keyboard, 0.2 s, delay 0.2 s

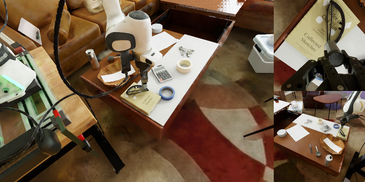R -9 553 501, 0 100 1, -9 -1 100, 32. Camera 699, -7 79 61, 100 9 0

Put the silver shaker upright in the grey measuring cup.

> a14 f1 w22 e1 x32
